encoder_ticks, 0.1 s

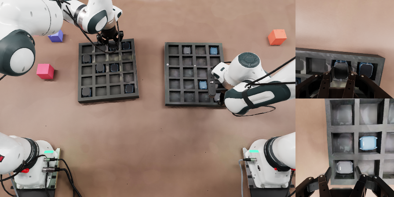R joints 15 -3 19 -167 2 164 -56, 278 -341 48, 0 -1 -100, 100 -2 0, 68. L joints -25 38 -5 -99 5 136 -43, 581 203 53, 0 0 -100, 17 -99 0, 38. Camera -91 3 1028, 34 1 -94, 0 -100 -1
2223,2014,2265,146,2070,3917,1407,68,1762,2475,1988,917,2109,3600,1556,38

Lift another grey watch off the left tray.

2230,1993,2265,148,2091,3894,1393,68,1763,2464,1987,913,2108,3592,1557,0
